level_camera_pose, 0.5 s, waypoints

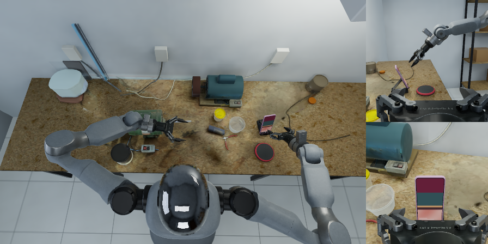R 560 1144 435, -13 69 71, 98 0 17, 101. L 26 1035 376, 98 17 -12, -12 0 -99, 101. Camera 1336, 0 92 38, 100 0 0
R640786359487569571598500517101 L507759344598517488488500401101

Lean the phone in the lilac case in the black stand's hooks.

done
